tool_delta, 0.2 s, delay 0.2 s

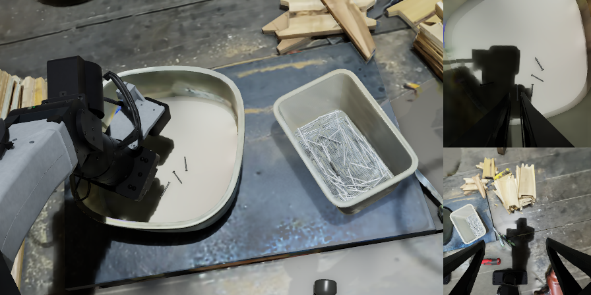R 288 403 251, 2 88 48, 100 1 -6, 98. L -233 667 288, 10 97 20, 90 0 -44, 18. Camera 719, -15 89 43, 99 17 0

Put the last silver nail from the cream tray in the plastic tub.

R500500500 L497502499499499500501
